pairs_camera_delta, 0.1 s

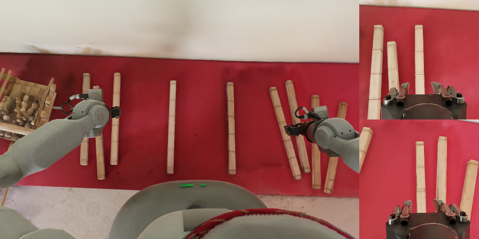R 413 25 1195, -7 -7 100, 98 -19 5, 45. L -255 -31 1209, -1 -8 100, 100 -3 1, 46. Camera 1247, 0 -27 -96

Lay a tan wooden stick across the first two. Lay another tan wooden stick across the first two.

R: position x=-1 y=+3 z=+13 rotation rx=+0.0 ry=+0.1 rz=+0.1 grip=+1 | L: position x=+1 y=+4 z=+13 rotation rx=+0.0 ry=+0.1 rz=+0.0 grip=-1
